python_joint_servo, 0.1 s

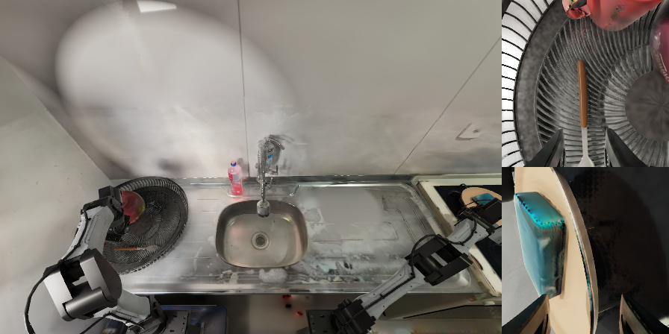R joints -61 159 147 -21 0 90, 346 -946 222, 41 -74 -53, -26 46 -85, 48. L joints 26 92 73 -61 -23 -62, 261 508 260, -2 42 -91, 100 -1 -3, 29. Camera -59 -40 1013, 66 3 -75, 0 -100 -3
right.servo_j([-1.072, 2.769, 2.574, -0.359, -0.001, 1.566])
right.gripper.move(0.048)
left.servo_j([0.446, 1.604, 1.271, -1.060, -0.400, -1.077])
left.gripper.move(0.029)

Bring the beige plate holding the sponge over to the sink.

right.gripper.move(0.045)
left.servo_j([0.447, 1.580, 1.281, -1.086, -0.395, -1.077])
left.gripper.move(0.030)
